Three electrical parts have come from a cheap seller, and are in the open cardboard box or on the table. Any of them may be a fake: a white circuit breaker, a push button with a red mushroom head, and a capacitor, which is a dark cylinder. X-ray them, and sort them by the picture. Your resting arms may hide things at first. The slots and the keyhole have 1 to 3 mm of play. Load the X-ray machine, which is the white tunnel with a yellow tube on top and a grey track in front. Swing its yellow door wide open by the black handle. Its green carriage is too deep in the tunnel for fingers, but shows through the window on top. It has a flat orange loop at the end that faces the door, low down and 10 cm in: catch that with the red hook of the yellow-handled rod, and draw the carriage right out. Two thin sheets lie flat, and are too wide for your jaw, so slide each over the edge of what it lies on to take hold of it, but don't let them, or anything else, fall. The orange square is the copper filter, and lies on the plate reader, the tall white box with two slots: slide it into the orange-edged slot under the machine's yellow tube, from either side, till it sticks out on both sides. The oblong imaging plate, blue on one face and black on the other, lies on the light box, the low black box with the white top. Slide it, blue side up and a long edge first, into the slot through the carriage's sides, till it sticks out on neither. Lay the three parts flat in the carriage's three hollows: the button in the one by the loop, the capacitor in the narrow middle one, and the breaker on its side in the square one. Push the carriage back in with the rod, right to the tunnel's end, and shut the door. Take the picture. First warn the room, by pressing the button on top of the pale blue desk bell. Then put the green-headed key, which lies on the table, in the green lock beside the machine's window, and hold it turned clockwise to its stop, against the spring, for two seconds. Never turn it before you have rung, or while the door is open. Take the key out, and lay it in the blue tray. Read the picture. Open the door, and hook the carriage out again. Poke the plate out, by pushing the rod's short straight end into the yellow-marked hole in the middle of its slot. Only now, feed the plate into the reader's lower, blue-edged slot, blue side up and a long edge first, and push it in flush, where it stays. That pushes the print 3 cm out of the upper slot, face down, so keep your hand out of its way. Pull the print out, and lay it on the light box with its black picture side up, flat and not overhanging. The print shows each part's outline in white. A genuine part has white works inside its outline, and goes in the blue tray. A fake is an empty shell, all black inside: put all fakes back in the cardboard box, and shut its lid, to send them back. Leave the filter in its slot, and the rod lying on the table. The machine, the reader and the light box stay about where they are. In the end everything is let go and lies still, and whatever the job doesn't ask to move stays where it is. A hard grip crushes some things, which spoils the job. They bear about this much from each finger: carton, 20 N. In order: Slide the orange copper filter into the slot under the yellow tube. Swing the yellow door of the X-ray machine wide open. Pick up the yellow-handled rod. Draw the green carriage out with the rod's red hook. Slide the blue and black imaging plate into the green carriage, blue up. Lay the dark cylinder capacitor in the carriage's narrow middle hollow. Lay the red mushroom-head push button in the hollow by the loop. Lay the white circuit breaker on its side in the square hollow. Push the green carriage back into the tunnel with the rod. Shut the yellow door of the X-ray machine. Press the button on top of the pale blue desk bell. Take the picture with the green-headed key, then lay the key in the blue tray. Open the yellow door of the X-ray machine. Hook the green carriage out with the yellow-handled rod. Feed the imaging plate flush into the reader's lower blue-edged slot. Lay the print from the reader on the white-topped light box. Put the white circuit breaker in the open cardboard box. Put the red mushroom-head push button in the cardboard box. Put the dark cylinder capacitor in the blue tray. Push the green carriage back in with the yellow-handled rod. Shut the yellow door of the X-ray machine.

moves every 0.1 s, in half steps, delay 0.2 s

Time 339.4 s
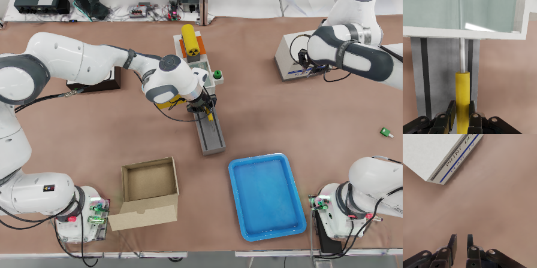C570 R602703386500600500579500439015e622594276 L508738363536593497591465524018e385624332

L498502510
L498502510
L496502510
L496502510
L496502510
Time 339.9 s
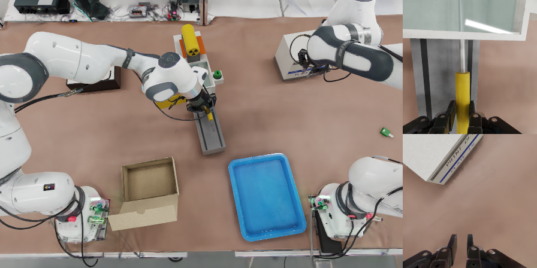C570 R602703386500600500579500439015e622594276 L508738363537593495590465525018e383625333

L496502510
L496502510
L496502510
L496500506
L498500502
L498500494
L500500488
L502500484
L502500480
L502500480
L502500480
L502492480
L502484480
L502472480
L500462482
L498458484
L492462484
L490472484504500506490
L490480484504500506490
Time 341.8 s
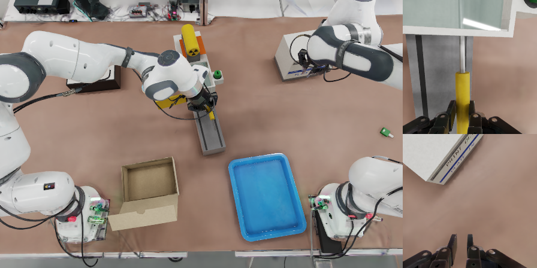C570 R602703386500600500579500439015e622594276 L509734363539592495590463525018e382624333

L492488472504500506490
L494490462504500506490
L500492436504500506490
L505494410504500506490
L509494388504498506490
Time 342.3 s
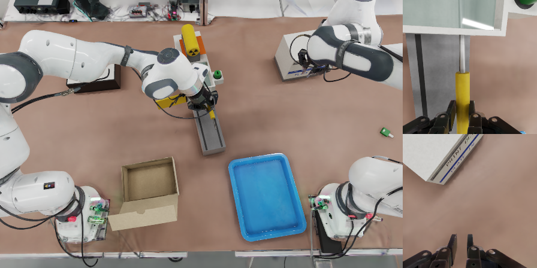C570 R602703386500600500579500439015e622594276 L510732361539592494590463524018e382623332

L513494374506496506490
L515494370508496506490
L513494372508494506490
L511490378510494506490
L509488386510494504490
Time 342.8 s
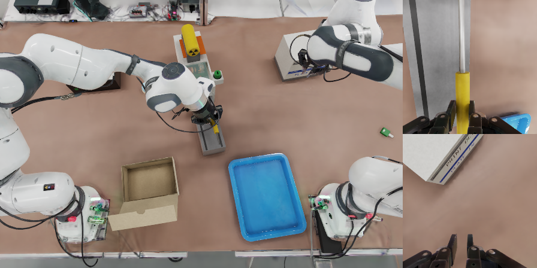C570 R602703386500600500579500439015e622594276 L514732341538592491591465523018e386619328

L505470404510494504490
L500454418508494504490
L496424422506494508490
L490404422504496512490
L485404390504496518490
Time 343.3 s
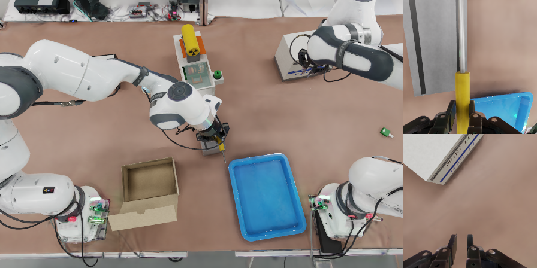C570 R602703386500600500579500439015e622594276 L519726324538592491591465523018e390613321

L483412364504496522490
L487446330506496526490
L491476306508496530490
L495520300510496530490
L501548302512494528490
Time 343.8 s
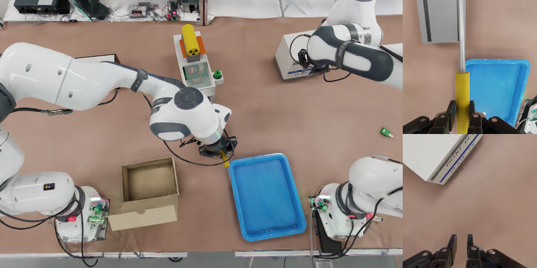C570 R602703386500600500579500439015e622594276 L520710298528595486594476523018e391607311

L507590330514494526490e614504423
L511620360516494526490
L511654404518496524490
L512674430518496522490
L512678450512496518490
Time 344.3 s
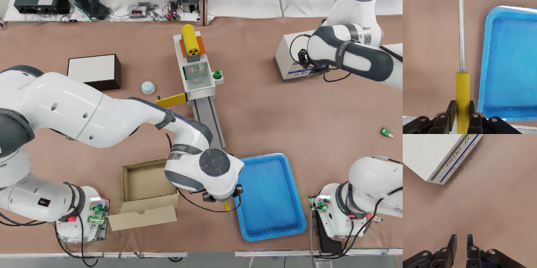C570 R602703386500600500579500439015e622594276 L520726265511599490597491522018e409609302

L512680460508496516490
L512652474504496510490
L514622482502498506490
L516582488
L518552492504498496490
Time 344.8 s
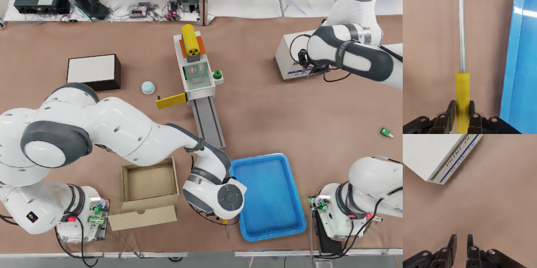C570 R602703386500600500579500439015e622594276 L519755259499600495598502521018e427621301

L516528492506496494490
L514514490506496492490
L512506488506498494490
L510504488506498494490
L508504490506498494490
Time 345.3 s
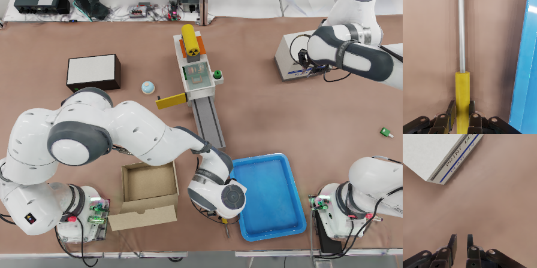C570 R602703386500600500579500439015e622594276 L520762259499600494598503522018e432628303

L508504490506498494490
L506504490506498494490
L504504490506498496490
L502502492504498498531
L500498498502500498531
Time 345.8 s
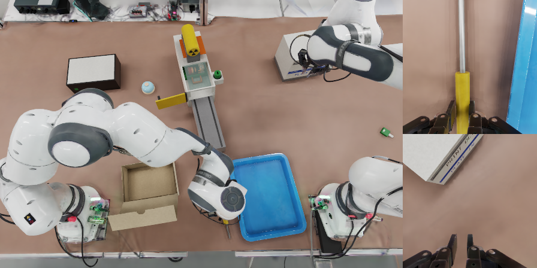C570 R602703386500600500579500439015e622594276 L521763258500600495597501522018e432628302

L502496504502500498531
L500494508502500498520
L498496510502500500508
L496494506
L496494504
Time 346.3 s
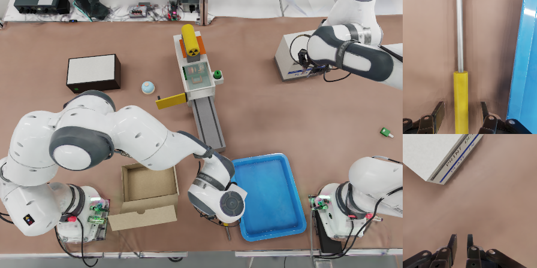C570 R602703386500600500579500439015e622594276 L522763257501600496597500523048e433628300

L496494504
L494496502
L494498502
L492500500
L492502500
